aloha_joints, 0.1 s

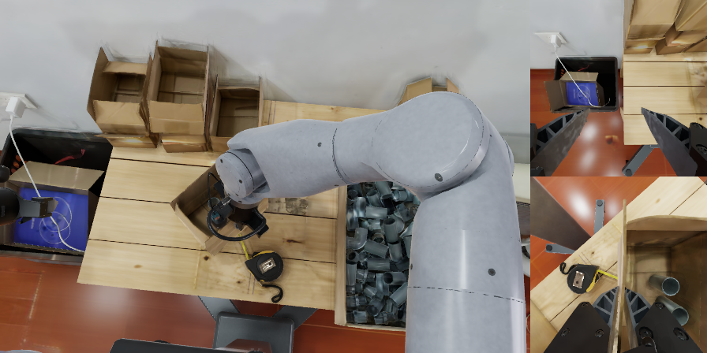R joints 3 -86 -45 -87 40 11 39, 294 53 125, -18 15 -97, 67 75 -1, 3. L joints 5 21 25 -114 -86 40 7, 275 455 197, 37 0 -93, 1 -100 0, 78. Camera 105 -31 942, 35 4 -94, 11 -99 0
[0.090, 0.363, 0.441, -1.992, -1.507, 0.693, 0.117, 0.99, 0.056, -1.507, -0.792, -1.516, 0.694, 0.187, 0.681, 0.04]

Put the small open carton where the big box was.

[0.130, 0.360, 0.407, -1.950, -1.480, 0.685, 0.063, 1.00, 0.016, -1.588, -0.752, -1.469, 0.733, 0.250, 0.673, 0.00]
